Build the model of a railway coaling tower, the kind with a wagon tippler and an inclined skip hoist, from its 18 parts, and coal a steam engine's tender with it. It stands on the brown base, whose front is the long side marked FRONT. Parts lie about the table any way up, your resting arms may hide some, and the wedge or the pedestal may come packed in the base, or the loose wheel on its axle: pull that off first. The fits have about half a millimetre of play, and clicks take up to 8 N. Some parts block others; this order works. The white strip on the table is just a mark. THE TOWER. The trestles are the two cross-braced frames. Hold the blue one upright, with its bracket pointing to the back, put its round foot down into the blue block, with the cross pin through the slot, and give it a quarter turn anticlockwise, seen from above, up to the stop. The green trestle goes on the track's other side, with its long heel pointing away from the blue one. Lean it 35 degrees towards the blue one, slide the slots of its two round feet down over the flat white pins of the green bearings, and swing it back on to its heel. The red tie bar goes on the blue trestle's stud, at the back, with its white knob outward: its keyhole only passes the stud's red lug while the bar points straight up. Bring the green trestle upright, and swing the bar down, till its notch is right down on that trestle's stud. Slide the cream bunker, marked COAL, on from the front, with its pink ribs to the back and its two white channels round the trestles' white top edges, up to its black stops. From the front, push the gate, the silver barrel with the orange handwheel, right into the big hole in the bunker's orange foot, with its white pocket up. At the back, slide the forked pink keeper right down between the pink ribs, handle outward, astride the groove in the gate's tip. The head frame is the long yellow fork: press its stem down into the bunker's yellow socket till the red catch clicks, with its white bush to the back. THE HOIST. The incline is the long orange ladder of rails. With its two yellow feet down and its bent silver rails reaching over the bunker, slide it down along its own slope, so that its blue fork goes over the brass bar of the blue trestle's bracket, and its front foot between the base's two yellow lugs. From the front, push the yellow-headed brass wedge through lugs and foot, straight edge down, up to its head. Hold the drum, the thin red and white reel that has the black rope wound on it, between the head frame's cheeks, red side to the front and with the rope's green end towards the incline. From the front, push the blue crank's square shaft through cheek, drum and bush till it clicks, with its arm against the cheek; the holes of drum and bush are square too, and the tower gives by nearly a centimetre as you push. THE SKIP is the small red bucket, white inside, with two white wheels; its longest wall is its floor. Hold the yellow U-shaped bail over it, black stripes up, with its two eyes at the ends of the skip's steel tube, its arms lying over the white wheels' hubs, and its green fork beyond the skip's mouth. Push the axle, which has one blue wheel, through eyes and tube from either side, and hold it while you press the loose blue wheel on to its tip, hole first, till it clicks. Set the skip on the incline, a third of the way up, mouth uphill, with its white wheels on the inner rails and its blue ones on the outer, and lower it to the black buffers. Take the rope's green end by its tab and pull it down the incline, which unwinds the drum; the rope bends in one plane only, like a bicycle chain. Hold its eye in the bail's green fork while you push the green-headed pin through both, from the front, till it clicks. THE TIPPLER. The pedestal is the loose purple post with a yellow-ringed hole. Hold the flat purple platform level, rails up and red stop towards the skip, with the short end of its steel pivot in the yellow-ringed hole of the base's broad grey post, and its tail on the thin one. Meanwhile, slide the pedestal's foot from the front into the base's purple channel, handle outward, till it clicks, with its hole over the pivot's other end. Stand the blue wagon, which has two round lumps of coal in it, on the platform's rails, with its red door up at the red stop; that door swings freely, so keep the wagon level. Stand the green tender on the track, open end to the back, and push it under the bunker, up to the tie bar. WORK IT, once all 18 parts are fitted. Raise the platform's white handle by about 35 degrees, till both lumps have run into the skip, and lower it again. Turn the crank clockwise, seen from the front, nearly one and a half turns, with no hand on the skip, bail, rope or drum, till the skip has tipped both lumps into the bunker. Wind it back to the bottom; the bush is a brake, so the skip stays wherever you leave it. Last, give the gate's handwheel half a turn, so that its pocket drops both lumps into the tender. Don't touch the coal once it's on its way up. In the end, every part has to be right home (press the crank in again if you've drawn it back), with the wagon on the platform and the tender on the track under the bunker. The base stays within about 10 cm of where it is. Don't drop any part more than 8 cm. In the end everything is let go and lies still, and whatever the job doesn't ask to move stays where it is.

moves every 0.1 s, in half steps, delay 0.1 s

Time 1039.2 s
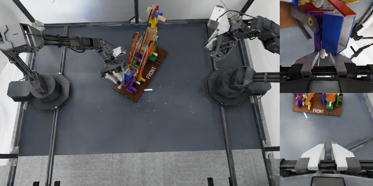C573 R561671349454587519540500592010 L471714322543562434580440495018

L489512482520504488500
L489512482518502487500
L490514485518504487500
L492514486520504488500
